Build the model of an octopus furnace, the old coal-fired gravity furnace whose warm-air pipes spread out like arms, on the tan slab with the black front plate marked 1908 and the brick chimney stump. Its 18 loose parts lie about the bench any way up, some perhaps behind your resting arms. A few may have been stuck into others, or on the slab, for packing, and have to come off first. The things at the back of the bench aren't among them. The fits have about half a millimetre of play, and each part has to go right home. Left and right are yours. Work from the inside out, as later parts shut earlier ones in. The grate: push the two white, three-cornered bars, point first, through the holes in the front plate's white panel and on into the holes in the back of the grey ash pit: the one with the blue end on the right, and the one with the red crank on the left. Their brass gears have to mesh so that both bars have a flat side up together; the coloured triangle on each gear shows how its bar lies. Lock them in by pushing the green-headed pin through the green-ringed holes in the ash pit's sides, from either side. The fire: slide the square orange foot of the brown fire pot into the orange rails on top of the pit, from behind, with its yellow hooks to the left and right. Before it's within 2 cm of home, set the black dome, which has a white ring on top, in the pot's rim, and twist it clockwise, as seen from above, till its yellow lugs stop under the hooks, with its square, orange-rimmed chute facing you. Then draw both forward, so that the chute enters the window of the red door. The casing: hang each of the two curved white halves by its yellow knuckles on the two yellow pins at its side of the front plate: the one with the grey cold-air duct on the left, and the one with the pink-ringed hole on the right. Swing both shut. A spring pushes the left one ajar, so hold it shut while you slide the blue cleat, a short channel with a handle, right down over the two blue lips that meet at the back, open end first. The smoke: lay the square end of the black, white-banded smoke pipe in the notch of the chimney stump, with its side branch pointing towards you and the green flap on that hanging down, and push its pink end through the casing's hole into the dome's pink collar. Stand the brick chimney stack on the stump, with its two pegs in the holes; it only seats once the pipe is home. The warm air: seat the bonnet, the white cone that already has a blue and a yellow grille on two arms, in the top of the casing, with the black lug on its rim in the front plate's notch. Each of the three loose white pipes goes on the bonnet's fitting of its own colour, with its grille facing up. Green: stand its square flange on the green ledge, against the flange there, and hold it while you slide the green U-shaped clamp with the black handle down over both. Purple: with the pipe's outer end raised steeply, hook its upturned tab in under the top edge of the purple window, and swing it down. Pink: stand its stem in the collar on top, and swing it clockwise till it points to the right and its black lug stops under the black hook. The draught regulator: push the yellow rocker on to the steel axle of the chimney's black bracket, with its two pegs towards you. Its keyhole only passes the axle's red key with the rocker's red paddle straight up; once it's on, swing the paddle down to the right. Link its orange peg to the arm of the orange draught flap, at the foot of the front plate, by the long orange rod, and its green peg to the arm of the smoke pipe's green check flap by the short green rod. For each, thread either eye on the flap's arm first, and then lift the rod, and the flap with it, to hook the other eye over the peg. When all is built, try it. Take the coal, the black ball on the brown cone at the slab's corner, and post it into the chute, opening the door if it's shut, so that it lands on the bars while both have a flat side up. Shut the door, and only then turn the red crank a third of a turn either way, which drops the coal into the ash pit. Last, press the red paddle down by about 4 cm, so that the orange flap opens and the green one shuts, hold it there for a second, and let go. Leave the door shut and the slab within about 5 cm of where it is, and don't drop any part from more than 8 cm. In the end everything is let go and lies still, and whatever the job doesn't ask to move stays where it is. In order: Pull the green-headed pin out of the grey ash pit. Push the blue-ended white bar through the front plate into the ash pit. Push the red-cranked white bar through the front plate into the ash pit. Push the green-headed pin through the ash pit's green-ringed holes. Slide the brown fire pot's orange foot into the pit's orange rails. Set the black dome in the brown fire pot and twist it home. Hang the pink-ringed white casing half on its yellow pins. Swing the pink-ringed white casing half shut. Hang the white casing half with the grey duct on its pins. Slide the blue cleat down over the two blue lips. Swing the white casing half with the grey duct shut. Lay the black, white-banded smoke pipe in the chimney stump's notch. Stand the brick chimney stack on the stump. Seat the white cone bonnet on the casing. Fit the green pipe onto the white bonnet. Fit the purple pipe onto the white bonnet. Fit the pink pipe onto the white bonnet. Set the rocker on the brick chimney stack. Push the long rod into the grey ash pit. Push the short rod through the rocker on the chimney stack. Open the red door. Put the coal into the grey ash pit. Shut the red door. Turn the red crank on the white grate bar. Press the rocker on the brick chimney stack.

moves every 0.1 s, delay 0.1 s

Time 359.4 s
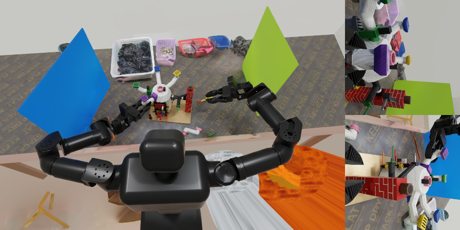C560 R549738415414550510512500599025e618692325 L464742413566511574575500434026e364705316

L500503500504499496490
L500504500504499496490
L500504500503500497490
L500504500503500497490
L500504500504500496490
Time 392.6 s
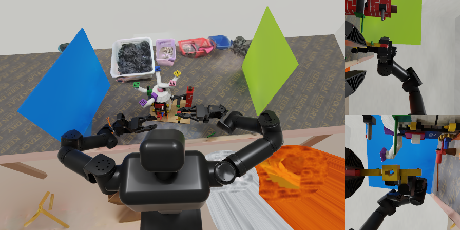C560 R504738389400497499501509400010e610697338 L477747380597476503503500400040e374720329

R482494488496499507491
R486494491497499505491
R486492493497500506491
R485493491497499506491
R488495493498499505491
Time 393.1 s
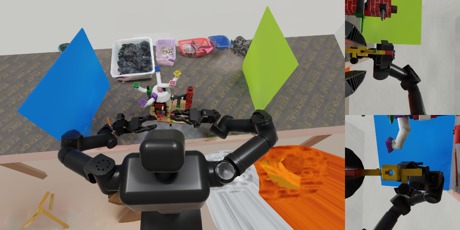C560 R495734384401484498501503400010e607700342 L477747380597476503503500400040e374720329

R491495495498499504491
R493496496498500503491
R493497496
R494497495499499502491
R494496496
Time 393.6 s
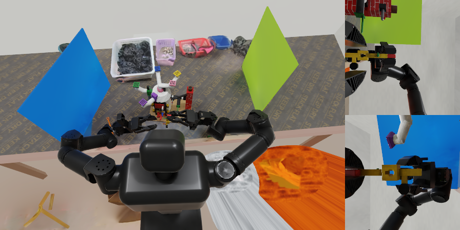C560 R491733382402479498502501400010e605702345 L477747380597476503503500400040e374720329

R494497497499499502491
R495497497499500503491
R497498498
hold
hold
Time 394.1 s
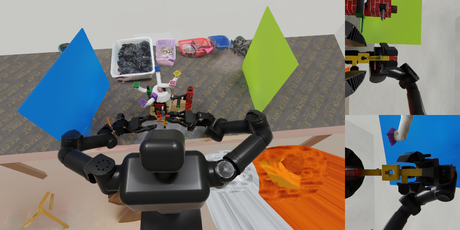C560 R489732381403475498502499400010e603703346 L477747380597476503503500400040e374720329

hold
L511498501
L520497501500501500500
L523495499500503499500
L517496500
L513497501
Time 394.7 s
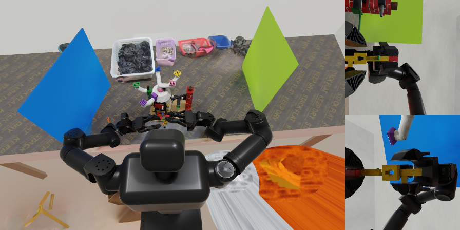C560 R489731380403475498502499400010e603703346 L483746380597476502502499400040e376721332

L512497501499501500500
L511497500
L509496500
L508497500
L509497500500502499500
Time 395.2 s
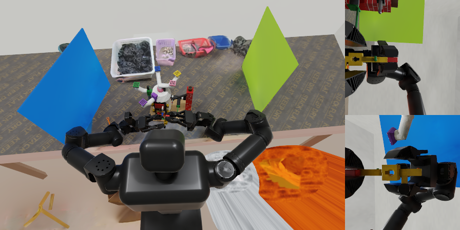C560 R489731380403475498502499400010e603703346 L487746381597476502501498400040e377721334

L509498500
L506499501
L503499501
hold
hold
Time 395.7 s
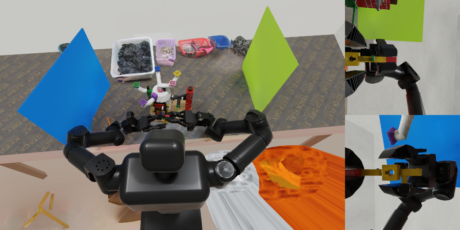C560 R489731380403475498502499400010e603703346 L490745380597476500500498400040e379722335

hold
L501499500501500500460
L501500500501500500460
L500500500500500500470
L500500500500500500479
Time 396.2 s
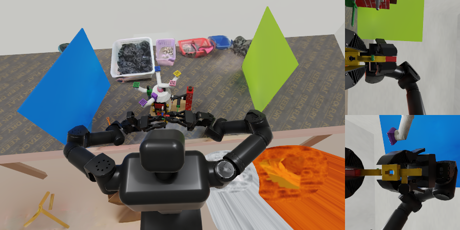C560 R489731380403475498502499400010e603703346 L490745380597476500500499400022e379722335

L500500500500500500479
L500500500500500500479
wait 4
R500500500500500499518
R500500500500500499518
R500500500500500500515
R501501502500500500506
R501502502
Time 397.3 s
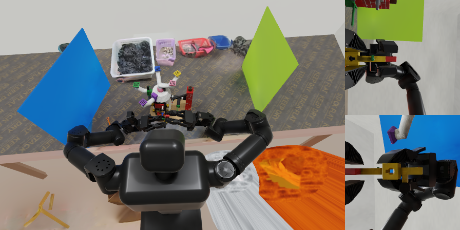C560 R489731380403475497503500400025e603703346 L490745380597476500500499400022e379722335

hold
hold
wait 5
R508502500
R516504500
R521505502
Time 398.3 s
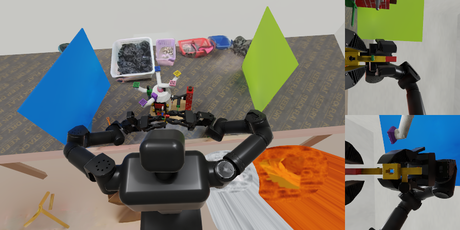C560 R491732380403475497503500400026e604703345 L490745380597476500500499400022e379722335

R521505502
R521505503
R521506503
R526506507499504497500 L501499502500494499490
R532506512498507494500 L502497505501488499490
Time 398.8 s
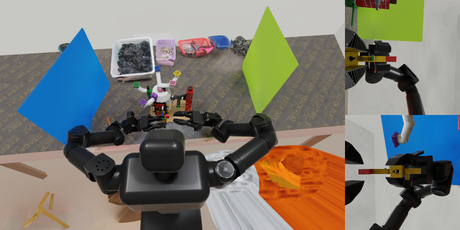C560 R503735381403477499501499400026e609703338 L491745381597475504504499400022e379722335

R531503512498507493500 L502497502501488499490
R530502511498507493500 L501497503501487498490
R532502512498507493500 L502496504501486498490
R530503511498507494500 L502497503501488499490
R530502511498507494500 L502496503501488499490
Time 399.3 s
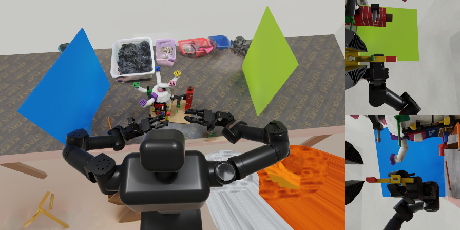C560 R518737387401489511489495401026e617699326 L492743383593473524525501403022e377724332

R532503511498507493500 L501496504501487498490
R530502511499507494500 L502497503501488498490
R530502511499506494500 L502497504501488499490
R532503512498507493500 L503496504501487498490e501511493
R531502513499507493500 L503496503501488498490e502512493
